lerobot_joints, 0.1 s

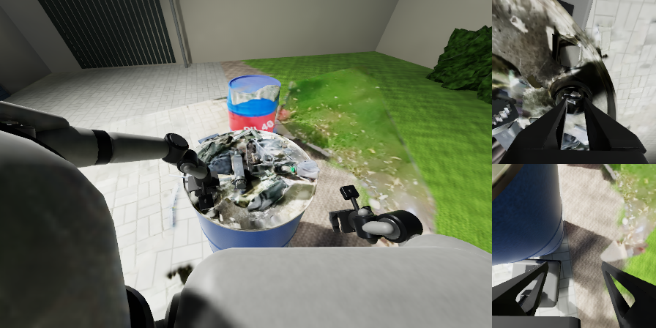R joints 44 48 26 -149 50 64 19, 347 -296 -17, 52 -8 -85, 8 -99 15, 89. L joints -66 52 -87 -92 -40 -32 -48, 416 205 28, -1 1 -100, -27 96 1, 28. Torso joints 701. Base. Camera 66 60 556, 70 0 -72, -1 -100 0
{"right_j1.pos": 44.3, "right_j2.pos": 48.3, "right_j3.pos": 26.3, "right_j4.pos": -149.3, "right_j5.pos": 50.3, "right_j6.pos": 64.4, "right_j7.pos": 19.1, "right_grip.pos": 99, "left_j1.pos": -66.0, "left_j2.pos": 52.0, "left_j3.pos": -86.8, "left_j4.pos": -91.5, "left_j5.pos": -39.8, "left_j6.pos": -31.5, "left_j7.pos": -48.4, "left_grip.pos": 31, "t1.pos": 701.1, "forward.pos": 0.0, "left.pos": 0.0, "turn_left.pos": 0.0}

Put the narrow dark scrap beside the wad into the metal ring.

{"right_j1.pos": 44.3, "right_j2.pos": 48.3, "right_j3.pos": 26.3, "right_j4.pos": -149.3, "right_j5.pos": 50.3, "right_j6.pos": 64.4, "right_j7.pos": 19.1, "right_grip.pos": 99, "left_j1.pos": -65.3, "left_j2.pos": 51.5, "left_j3.pos": -86.8, "left_j4.pos": -91.0, "left_j5.pos": -40.4, "left_j6.pos": -31.5, "left_j7.pos": -48.0, "left_grip.pos": 31, "t1.pos": 701.1, "forward.pos": -0.1, "left.pos": 0.0, "turn_left.pos": 0.0}
